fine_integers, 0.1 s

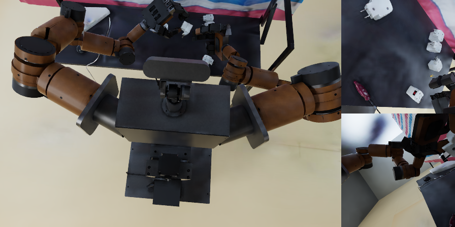R 429 -83 192, 0 99 11, -22 -10 97, 69, tips -95 -70 152, -116 -141 156, -92 -160 152, -37 -90 43, -19 -109 36. L 468 -3 215, 1 -67 -74, 90 -32 30, 32, tips -94 76 147, -102 122 147, -66 124 145, -36 90 44, -19 109 34. Camera -296 -2 1281, 27 1 -96, 8 -100 1
42903,-8299,19172,-2128,19847,22092,6867,-9487,-6993,15246,-11589,-14086,15592,-9247,-16026,15226,-3704,-9024,4312,-1882,-10909,3562,46774,-339,21542,20868,13147,-5017,3231,-9409,7575,14714,-10160,12152,14739,-6590,12379,14468,-3627,9022,4396,-1876,10948,3435

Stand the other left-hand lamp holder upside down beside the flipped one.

42952,-8246,19277,-1963,19680,22211,6804,-9427,-7010,15226,-11600,-14098,15591,-9252,-16033,15226,-3708,-9025,4303,-1919,-10930,3486,46789,-346,21686,21093,13125,-4566,3129,-9465,7602,14694,-10220,12236,14774,-6643,12455,14486,-3665,9047,4330,-1892,10960,3408
